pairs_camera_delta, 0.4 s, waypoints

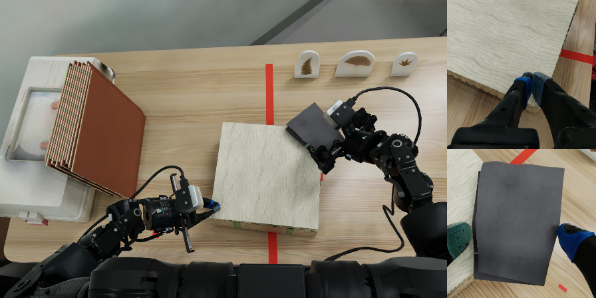R 223 -32 880, -44 -21 87, 73 -64 22, 84. L -15 125 842, 87 -4 49, 26 89 -38, 0. Camera 928, -11 -37 -92

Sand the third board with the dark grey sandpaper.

R: position x=-6 y=-10 z=+3 rotation rx=+0.2 ry=-1.5 rz=-3.5 grip=-34 | L: position x=+0 y=+0 z=+0 rotation rx=-0.1 ry=+0.0 rz=+0.0
